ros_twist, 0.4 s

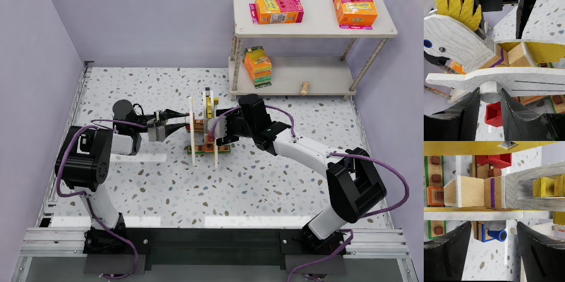R 359 -18 151, 44 72 -53, 75 2 66, 58. L 359 98 166, 4 -100 2, -71 -4 -71, 27. Camera -170 15 961, 49 0 -87, 0 -100 1

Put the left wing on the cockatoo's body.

right_twist: {linear: {x: 0.000, y: 0.000, z: 0.000}, angular: {x: 0.00, y: 0.00, z: 0.00}}
right_gripper: {position: 0.004}
left_twist: {linear: {x: 0.000, y: 0.000, z: 0.000}, angular: {x: 0.01, y: 0.00, z: 0.00}}
left_gripper: {position: 0.000}
